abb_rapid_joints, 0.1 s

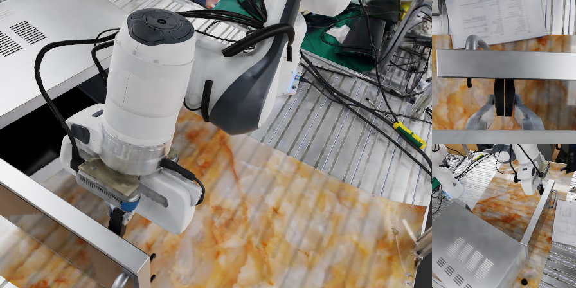R joints 3 22 -2 -101 0 142 44, 731 11 246, 33 0 -94, 2 -100 1, 0. Camera 890 200 784, -57 -22 -79, -50 86 13
MoveAbsJ [2.9,22.2,-2.2,-100.8,-0.2,142.5,44.4], vmax, fine, tool0;
g_MoveTo 0.0;

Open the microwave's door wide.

MoveAbsJ [2.9,23.2,-2.0,-98.9,0.6,141.8,45.2], vmax, fine, tool0;
